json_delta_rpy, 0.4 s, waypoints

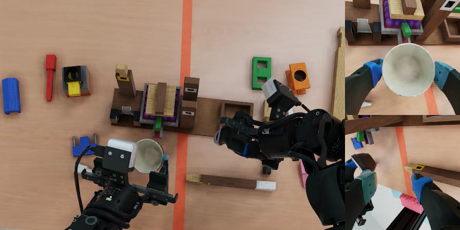R 238 -85 118, 12 59 -80, -19 -78 -60, 38. L 218 53 83, 76 -34 -56, -25 -94 23, 58. Camera 44 4 914, 29 1 -96, 3 -100 0

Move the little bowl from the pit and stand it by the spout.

{"right": {"position": {"x": 1.8, "y": 1.2, "z": -0.1}, "rotation": {"roll": 0.0, "pitch": -0.5, "yaw": 0.4}}, "left": {"position": {"x": 5.3, "y": -9.4, "z": -25.7}, "rotation": {"roll": 13.0, "pitch": 8.0, "yaw": -3.0}, "grip": 0.18}}
